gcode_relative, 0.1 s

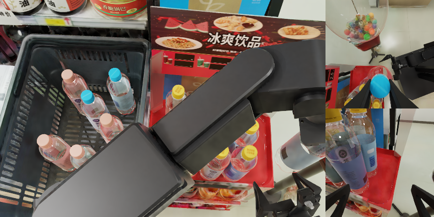R 378 -226 111, 94 1 -34, 1 -100 -1, 99. L 405 -222 425, -18 -54 -82, -95 32 0, 28. Camera 309 70 870, 39 -10 -92, -24 -97 0

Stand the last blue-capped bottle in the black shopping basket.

T2 G91 G1 X3.0 Y8.6 Z11.5 A0.7 B-0.1 C1.2 S0.0
